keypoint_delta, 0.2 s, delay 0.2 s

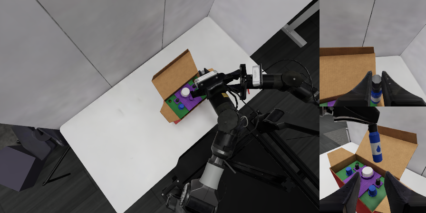R 265 618 227, -96 26 9, 11 5 99, 37. L 164 553 235, -21 46 86, 89 -28 36, 14. Camera 948, 1 98 20, 100 -1 0

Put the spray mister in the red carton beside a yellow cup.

R518526518501513552526510547 L525543548460514483483498491
